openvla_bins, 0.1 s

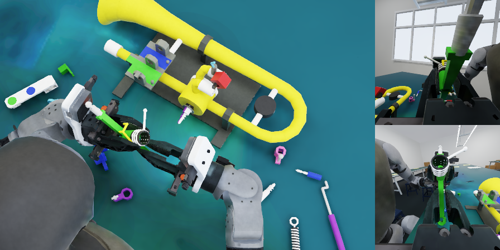R -70 38 787, -91 -40 5, 39 -83 41, 10. L -78 18 748, 83 17 -53, -44 79 -44, 25. Camera 949, 0 -36 -93

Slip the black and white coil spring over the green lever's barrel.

128 128 128 128 128 128 0 129 128 128 126 128 128 21
